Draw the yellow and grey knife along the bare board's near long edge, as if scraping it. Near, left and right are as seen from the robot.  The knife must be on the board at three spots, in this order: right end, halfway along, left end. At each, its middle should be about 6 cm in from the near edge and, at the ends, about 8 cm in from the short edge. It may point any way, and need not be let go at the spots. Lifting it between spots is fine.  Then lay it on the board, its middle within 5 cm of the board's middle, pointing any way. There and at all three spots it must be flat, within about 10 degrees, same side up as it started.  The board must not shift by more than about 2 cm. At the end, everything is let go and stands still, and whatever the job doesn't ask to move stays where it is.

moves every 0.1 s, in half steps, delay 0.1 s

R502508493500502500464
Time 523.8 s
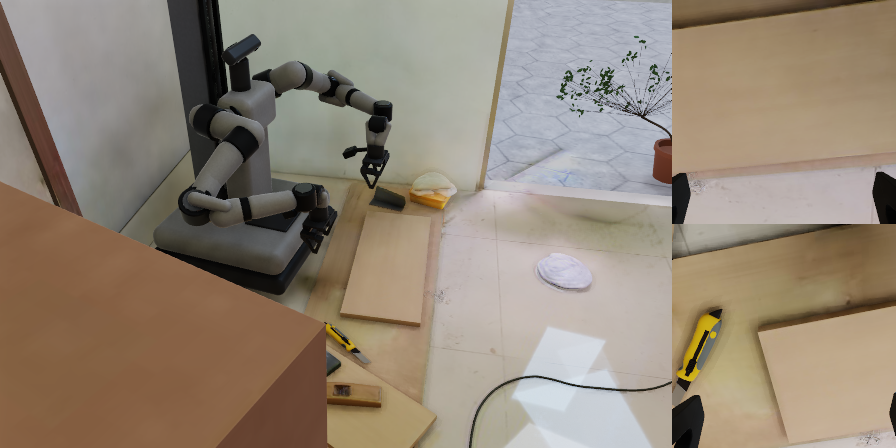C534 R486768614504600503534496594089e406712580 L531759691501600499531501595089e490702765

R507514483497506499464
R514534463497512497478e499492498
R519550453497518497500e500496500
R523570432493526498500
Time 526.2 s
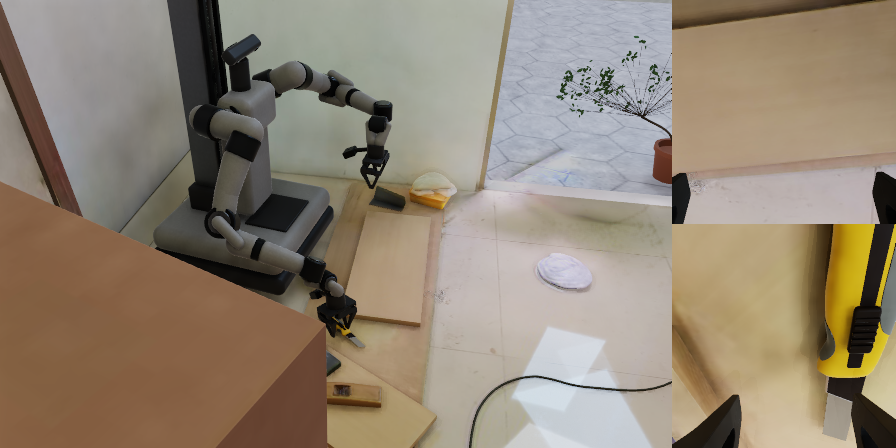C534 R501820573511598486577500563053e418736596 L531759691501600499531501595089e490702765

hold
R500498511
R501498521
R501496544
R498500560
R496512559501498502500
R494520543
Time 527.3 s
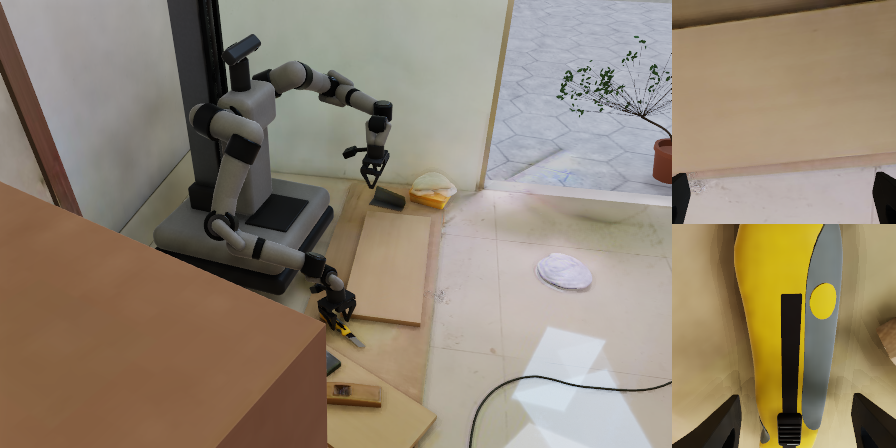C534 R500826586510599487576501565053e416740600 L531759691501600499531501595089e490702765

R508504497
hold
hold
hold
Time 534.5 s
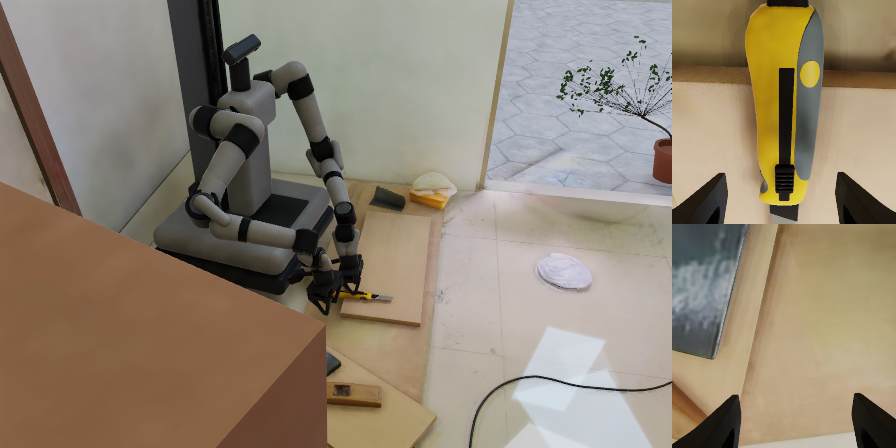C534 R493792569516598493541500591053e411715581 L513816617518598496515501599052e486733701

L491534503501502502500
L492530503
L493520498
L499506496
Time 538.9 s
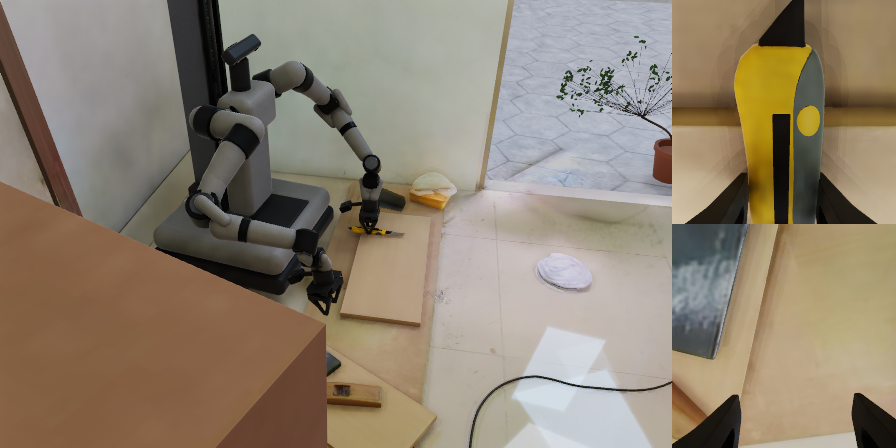C534 R493792569516598493541500591053e411715581 L530822709501600498519502598032e489713758

L515504577503500508490
L500508553501500508490
L503504531502500506490
L500502517
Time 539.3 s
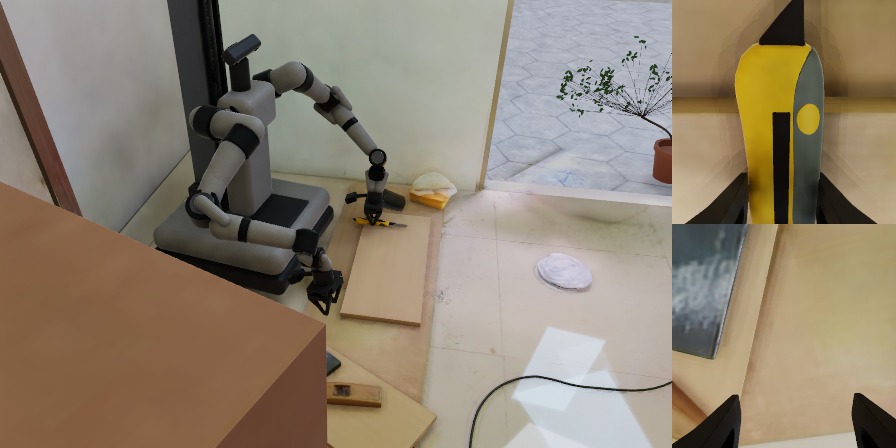C534 R493792569516598493541500591053e411715581 L533822722498600499519501598032e489712759

L500502511
L501500504
L499500504
L499502504
hold
L499500504
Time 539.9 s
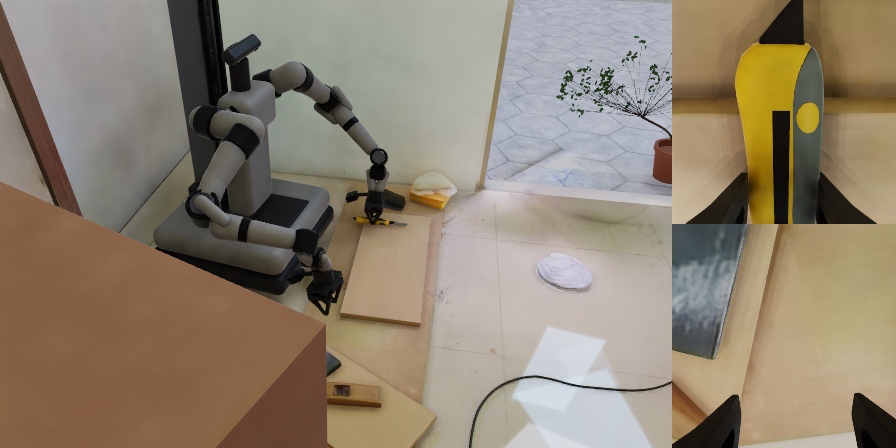C534 R493792569516598493541500591053e411715581 L533822724497600500519501598032e489711759

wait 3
L500488500
L500476500
L502464489
L510454462497500497490
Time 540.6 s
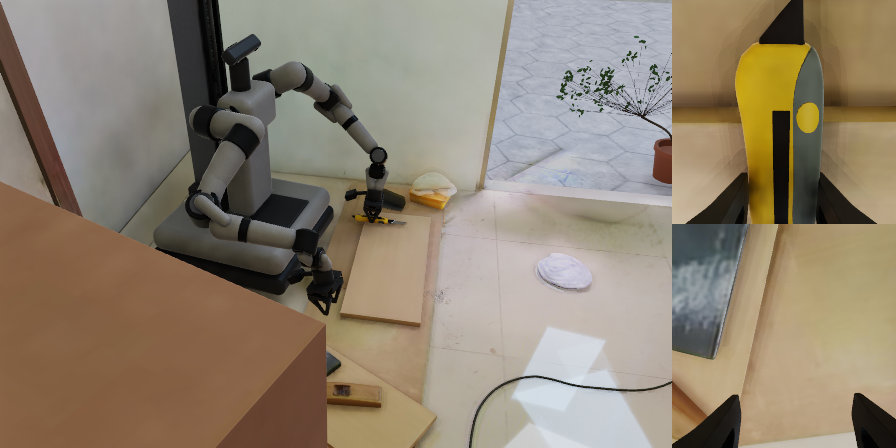C534 R493792569516598493541500591053e411715581 L532821726496600501518499598032e489710760

L519464423496500495490
L517482398498500494490
L513494370496502495490
L511496358494502496490
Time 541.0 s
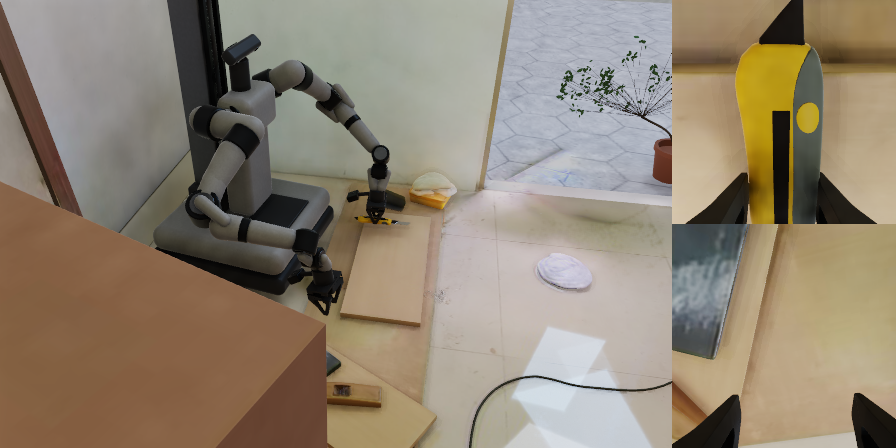C534 R493792569516598493541500591053e411715581 L534816712498600502518499598032e491710757

L517492352494500496490
L519490357
L519488362496500495490
L522486365495500493490
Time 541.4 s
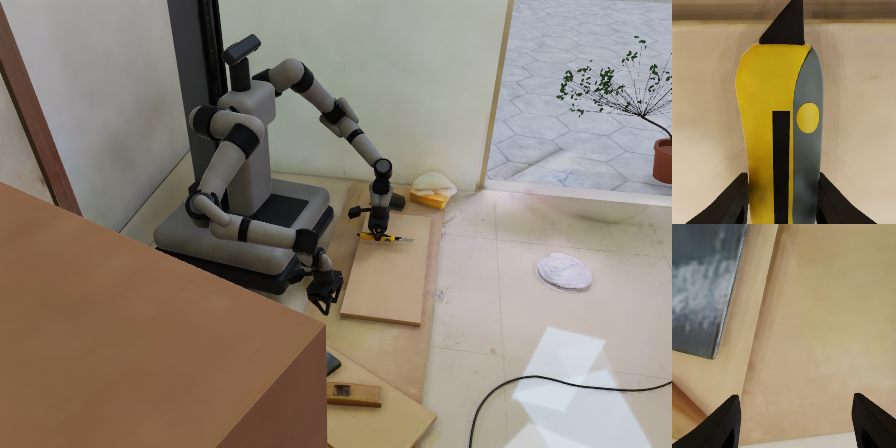C534 R493792569516598493541500591053e411715581 L536816686500600501519499598032e495718744

L518498396496500495490
L514510425
L507520461
L503526480
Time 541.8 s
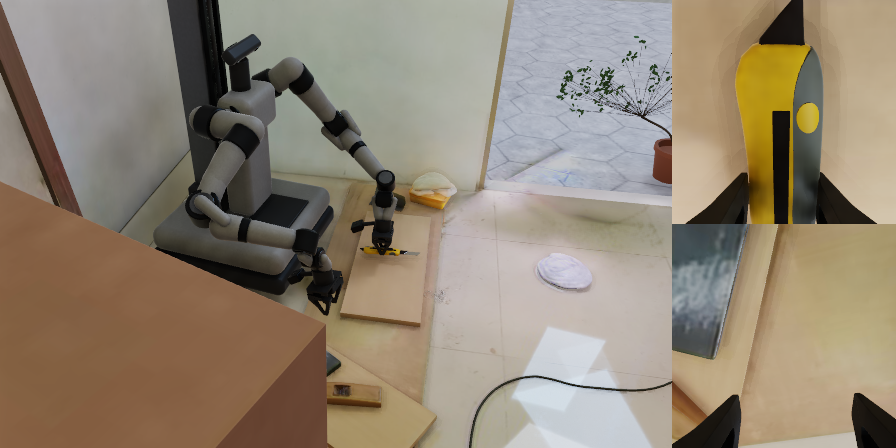C534 R493792569516598493541500591053e411715581 L539818669503600500519500598032e497722731

L500522487
L495520491
L498506488
L497502491
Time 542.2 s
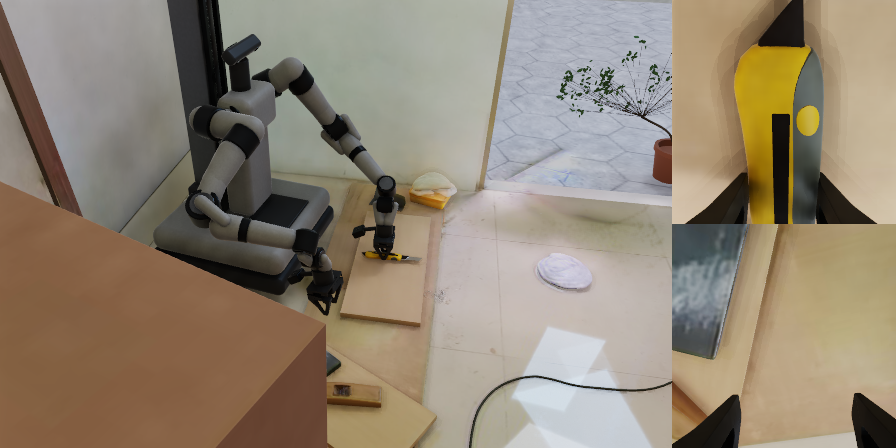C534 R493792569516598493541500591053e411715581 L540822668504600500518499598032e496724727

L495500493
L495500493
L495500493
L495500493
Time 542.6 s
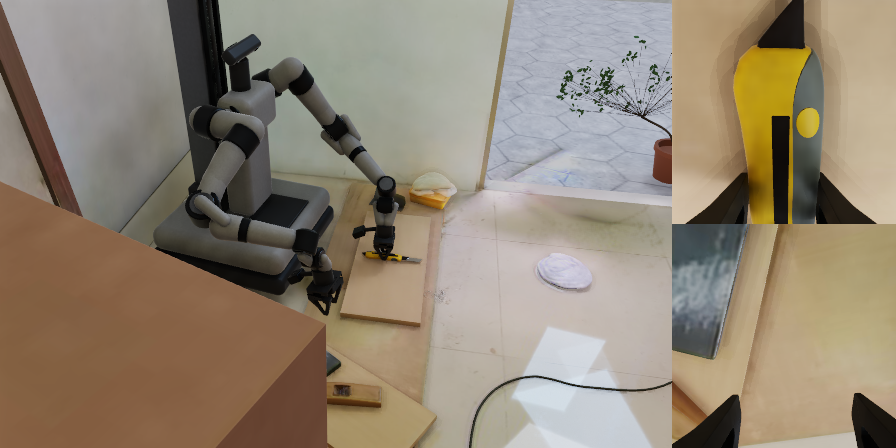C534 R493792569516598493541500591053e411715581 L540822668504600500518500598032e496724726

L496500495
L497500497
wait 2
L498500501500500500523
L500500500500500500523
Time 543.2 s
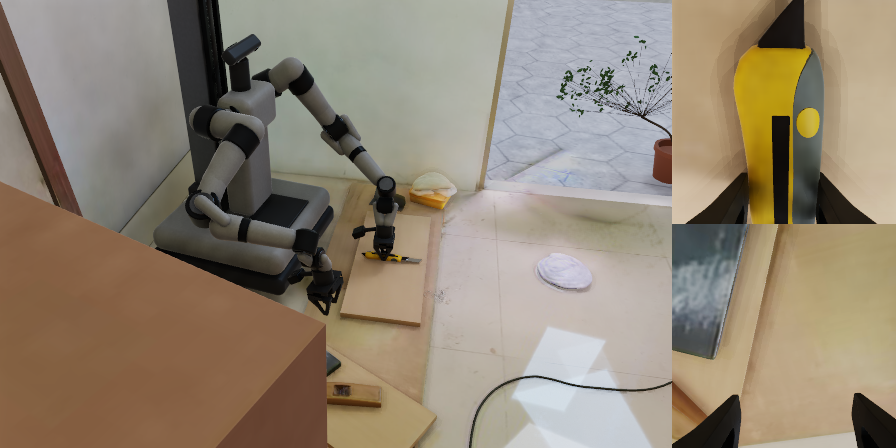C534 R493792569516598493541500591053e411715581 L540822668504600499518500598032e496724726

L499502503500500500521
L504498501499500498505
L506496500
L504498501
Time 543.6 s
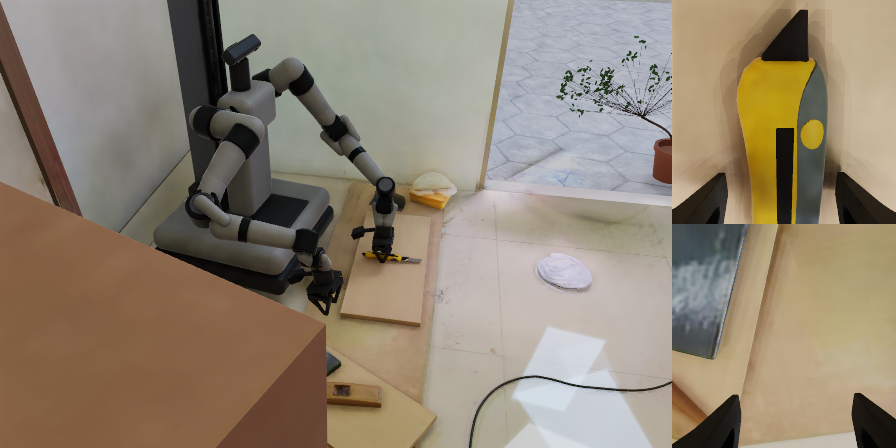C534 R493792569516598493541500591053e411715581 L539823668503600499518501598053e496724727

L504498501
L504488501
L503480501
L501456502
L501436504
L498412505
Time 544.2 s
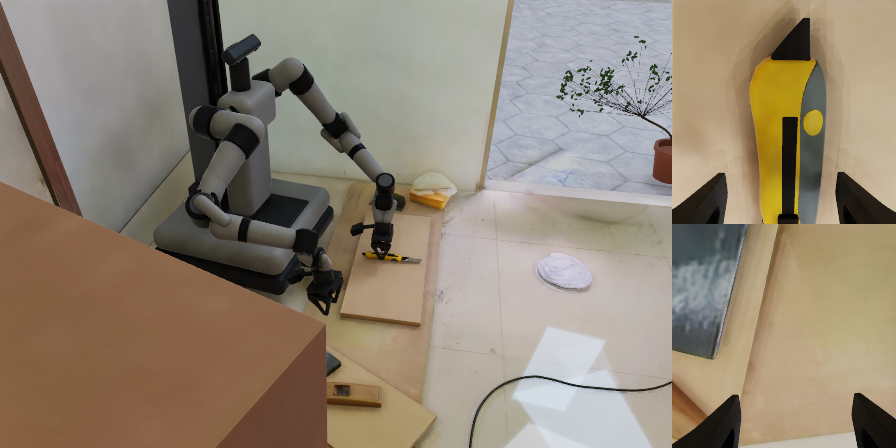C534 R493792569516598493541500591053e411715581 L538817667502600498518502598053e496722730

L490402512
L482414515
L483430517
L486454515
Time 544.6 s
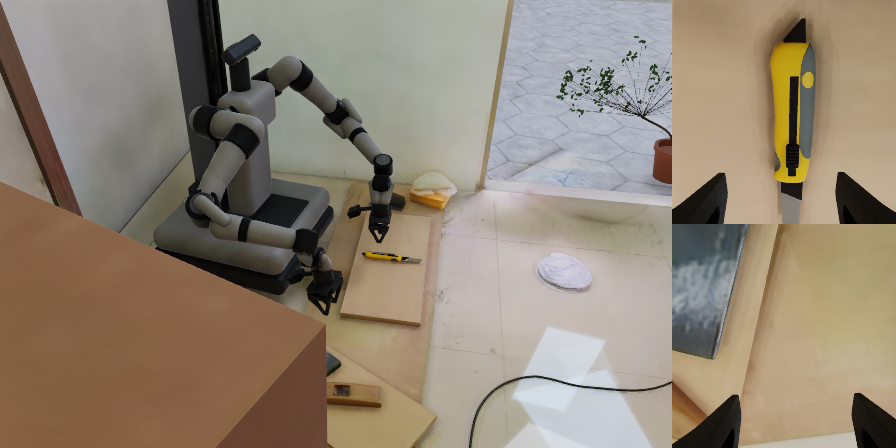C534 R493792569516598493541500591053e411715581 L535799667503600497518502598053e498715740

L491470510
L496488508
L497496503
hold
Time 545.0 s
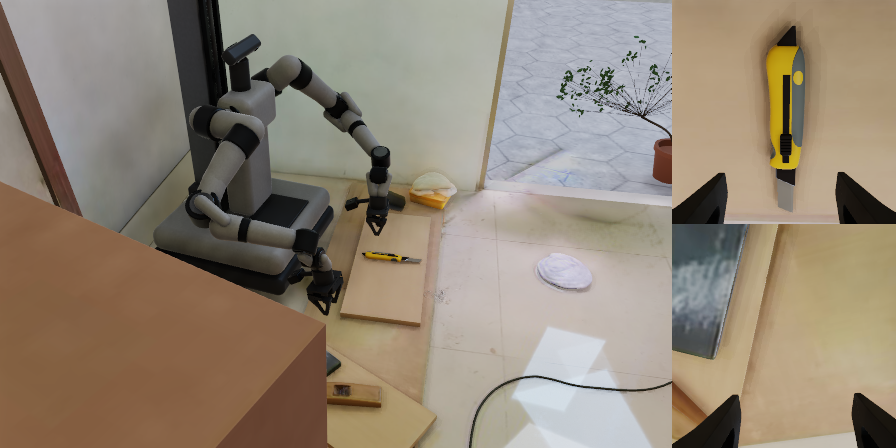C534 R493792569516598493541500591053e411715581 L533794668503600498518502598053e498712744

hold
hold
hold
hold
hold
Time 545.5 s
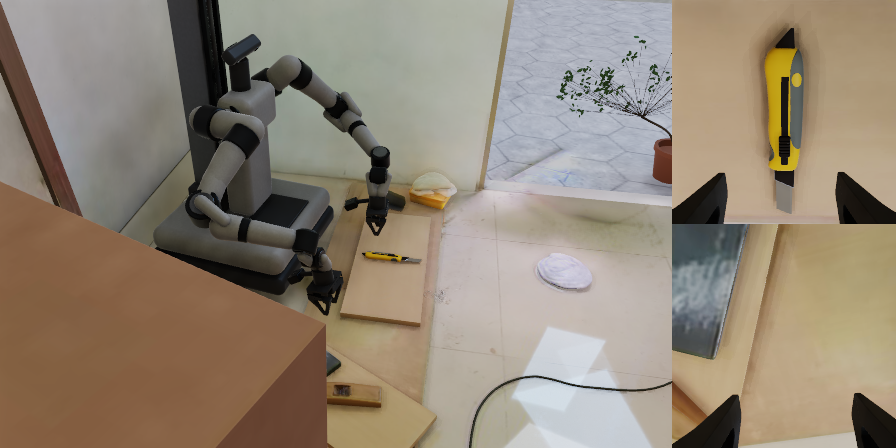C534 R493792569516598493541500591053e411715581 L533794669503600498518501598053e498712744

hold
hold
hold
hold
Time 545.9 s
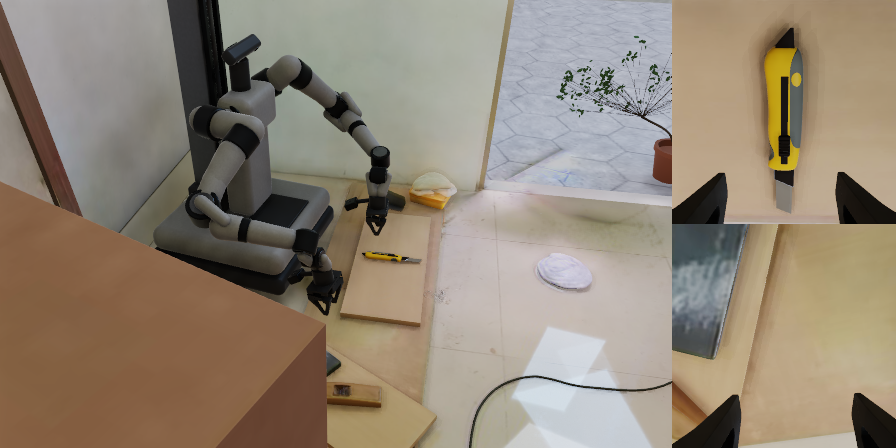C534 R493792569516598493541500591053e411715581 L533794669503600498518501598053e498711744

hold
hold
hold
hold
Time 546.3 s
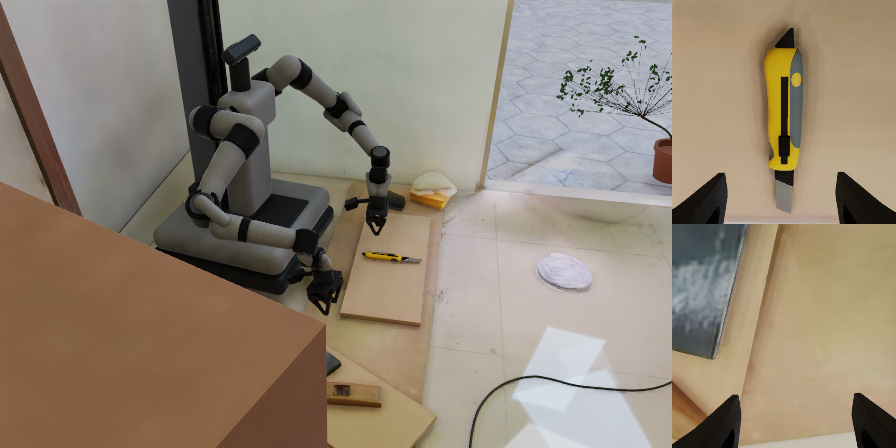C534 R493792569516598493541500591053e411715581 L533794669503600498518501598053e498711744

hold
hold
hold
hold
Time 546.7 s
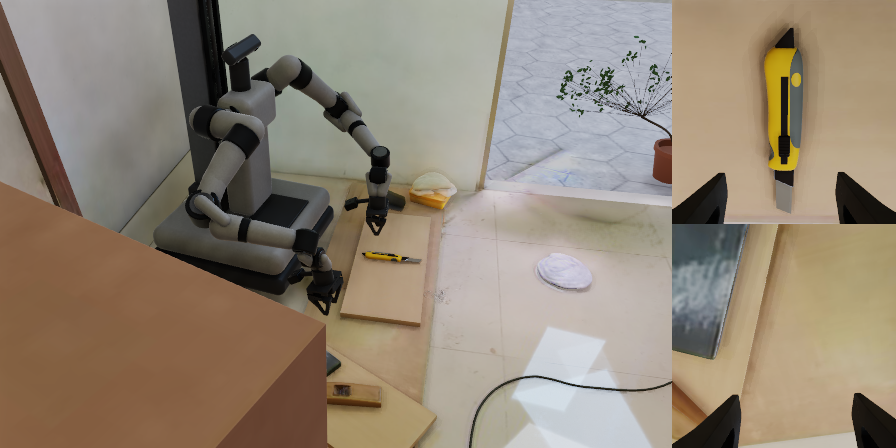C534 R493792569516598493541500591053e411715581 L533794669503600498518501598053e498711744

done
